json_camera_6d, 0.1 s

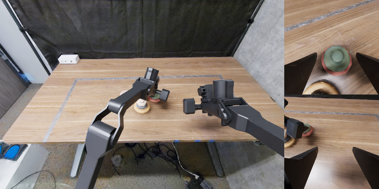R 257 36 624, -7 -11 99, 100 -7 7, 75. L 72 -15 793, 30 3 95, 90 31 -30, 84. Camera 622, -1 -69 -72
{"right": {"position": [0.257, 0.036, 0.624], "rotation": [-0.063, -0.992, -0.110, 0.995, -0.071, 0.066], "gripper": 0.075}, "left": {"position": [0.072, -0.015, 0.793], "rotation": [0.303, -0.951, -0.063, 0.904, 0.307, -0.296], "gripper": 0.084}}

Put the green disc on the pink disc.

{"right": {"position": [0.257, 0.036, 0.625], "rotation": [-0.063, -0.992, -0.110, 0.995, -0.071, 0.066], "gripper": 0.075}, "left": {"position": [0.074, -0.005, 0.809], "rotation": [0.301, -0.952, -0.064, 0.904, 0.306, -0.299], "gripper": 0.085}}
